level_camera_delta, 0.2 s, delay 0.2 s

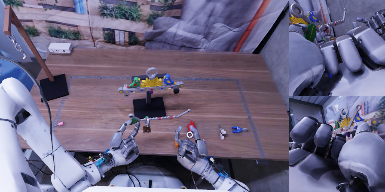R 161 666 318, -15 -66 73, 96 -27 -4, 31, tips -50 -144 240, -46 -181 239, -19 -135 143, 4 -133 146, 21 -137 140. L -40 654 338, 51 -68 53, 77 64 8, 22, tips -78 151 215, -80 184 217, -35 141 113, -14 141 110, 7 145 107. Camera 881, 0 81 58, 100 0 0

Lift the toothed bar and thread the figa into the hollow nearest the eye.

R504492504507497465506t499501500i499498501m500500500r500500500 L491505499499497501478t500499500i500501500r500500500l500500500
